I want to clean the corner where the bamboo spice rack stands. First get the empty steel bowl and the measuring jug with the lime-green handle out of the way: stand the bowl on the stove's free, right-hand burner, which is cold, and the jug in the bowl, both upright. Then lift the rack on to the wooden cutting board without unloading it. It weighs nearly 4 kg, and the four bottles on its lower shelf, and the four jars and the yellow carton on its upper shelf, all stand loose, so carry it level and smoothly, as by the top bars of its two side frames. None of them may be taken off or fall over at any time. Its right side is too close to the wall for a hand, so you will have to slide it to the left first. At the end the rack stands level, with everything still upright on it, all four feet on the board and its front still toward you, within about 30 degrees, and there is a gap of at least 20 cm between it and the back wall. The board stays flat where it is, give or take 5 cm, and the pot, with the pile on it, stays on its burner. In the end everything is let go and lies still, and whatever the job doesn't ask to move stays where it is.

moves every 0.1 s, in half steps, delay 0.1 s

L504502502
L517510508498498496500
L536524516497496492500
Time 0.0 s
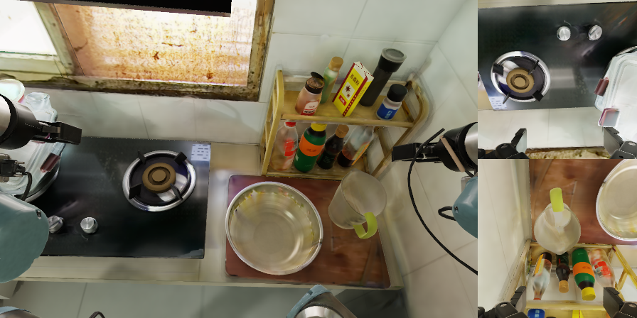C555 R599626343499588548400500498087 L416623343500587549400499501088

L562540525495494487500
L589558532494490483500
L617574536490488479500
L643590537489486477500
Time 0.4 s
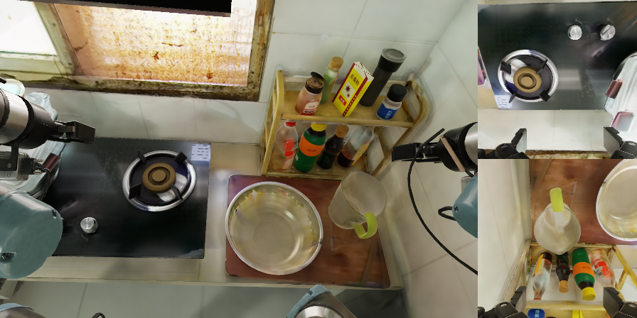C555 R599626343499588548400500498087 L423627345503588548400504498088

L666604531485484472500
L685618521481480472500
L698628509479478469500
L708638492477476471500
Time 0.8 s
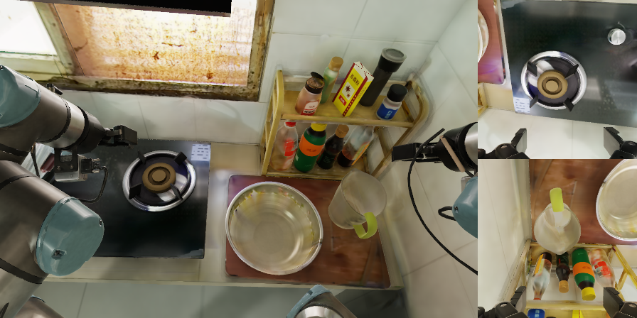C555 R599626343499588548400500498087 L444641350510590542402516490088

L713644472475474471500
L713648452473474473500
L662614456478480481500
L655614443478480483500
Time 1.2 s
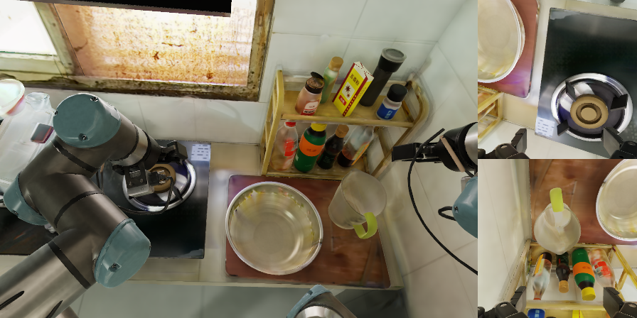C555 R599626343499588548400500498087 L470658347517592534406526477088

L651616429476478485500
L655624413474476485500
L653630399473474487500
L642628387473474489500
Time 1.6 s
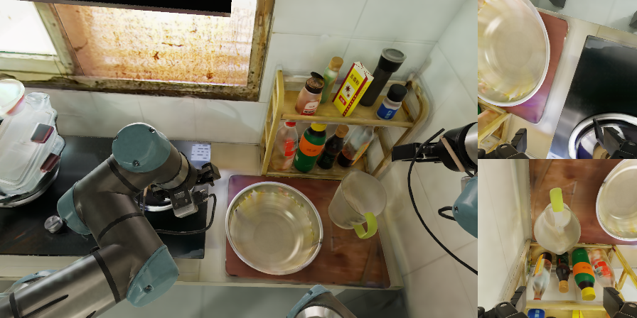C555 R599626343499588548400500498087 L485670340520594528410529468088

L626622386475476491500
L608612388477476493500
L589598393479480494500
L571584406482482496500
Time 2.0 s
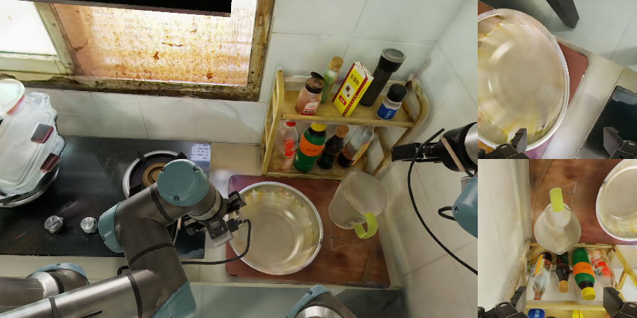C555 R599626343499588548400500498087 L501685327522596520415528456088

L553566424486486498500
L537548444490490499500
L522530464494492499500
L512518479
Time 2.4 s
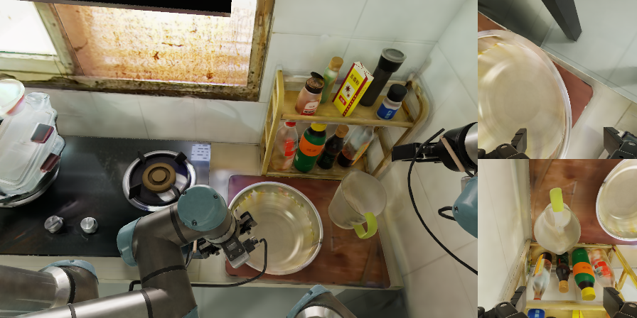C555 R599626343499588548400500498087 L508693317522596515418526449088

L505510489
L503506494
L500504496
hold
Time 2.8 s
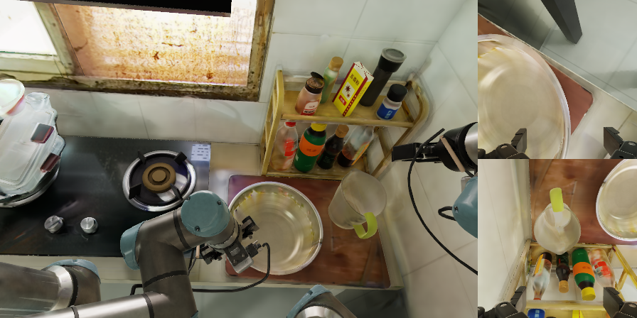C555 R599626343499588548400500498087 L509695315522597515419526447088

hold
hold
hold
hold
L502508502500502500460
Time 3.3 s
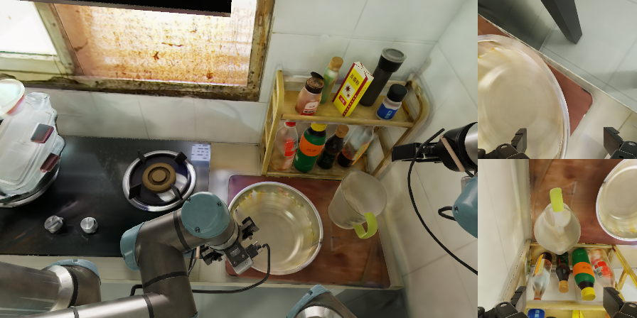C555 R599626343499588548400500498087 L509695315522597515419526447088

L504518504500502500460
L504524504500502500460
L504528504
L504528504500500500466
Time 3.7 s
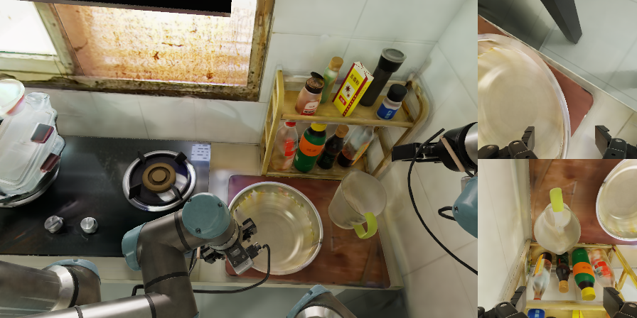C555 R599626343499588548400500498087 L510697315522597515419526447065

L504528504500500500481
L504524504500500500491
L504522504500500500491
L502520502
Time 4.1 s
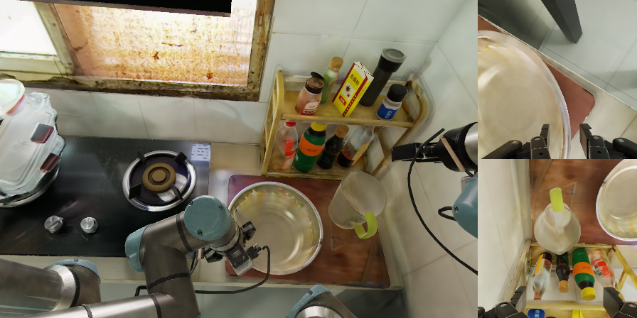C555 R599626343499588548400500498087 L510700315522597515419526448038

L502518502
L502518502
L502516502
L502514502
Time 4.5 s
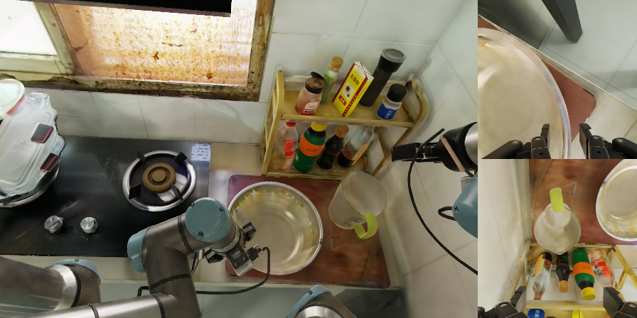C555 R599626343499588548400500498087 L511702316522597515419526448038

L502514502
L502512502
L502510502
L500510502
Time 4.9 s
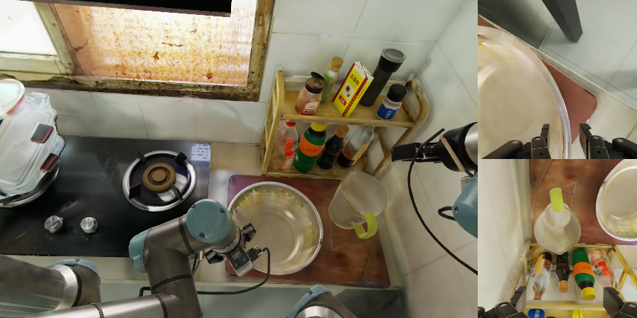C555 R599626343499588548400500498087 L511704316522597515419526448038

L500510502
L500508502
L500508502
L500508502
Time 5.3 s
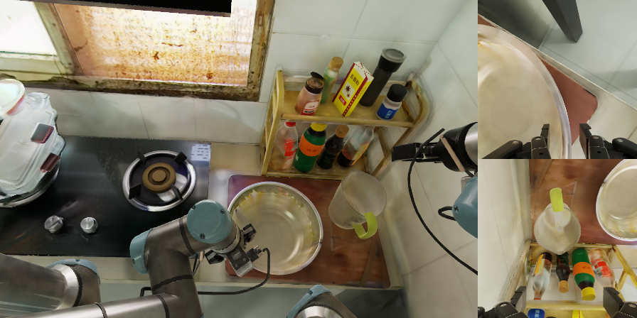C555 R599626343499588548400500498087 L511705316522597515419526448038

L502508502
L502508502
L502508502
L500508502
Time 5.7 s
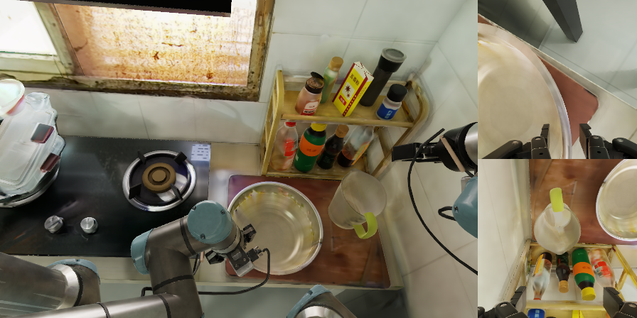C555 R599626343499588548400500498087 L511706316522596515419526448038

L500508502
L500506502
L500504500
hold
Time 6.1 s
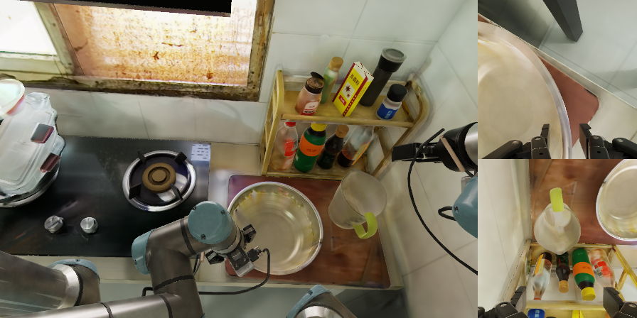C555 R599626343499588548400500498087 L511707316522596515419526448038

hold
hold
L500500500498500500462
L500500500498500500462
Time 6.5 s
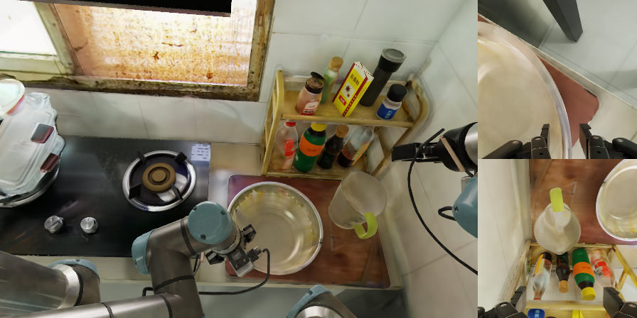C555 R599626343499588548400500498087 L511707316522597515419526448038

L500500502500500500462
hold
L502498502500500500477
L500498500500500500492
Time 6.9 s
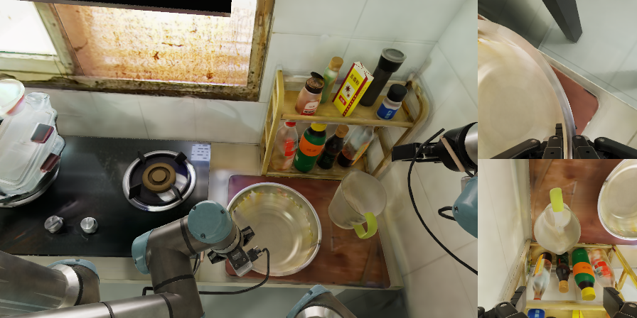C555 R599626343499588548400500498087 L511707316522597514419526447008

L502498500500500500492
L500498500500500500492
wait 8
L500486500
L498470502
L494430503
L487394507
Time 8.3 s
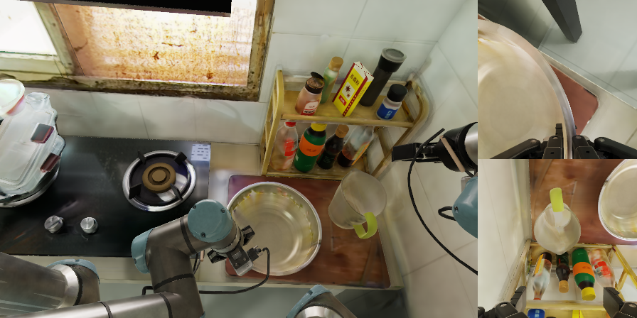C555 R599626343499588548400500498087 L511705316522597514419526447008

L468368514
L451352521
L424356532498500500492
L403364539
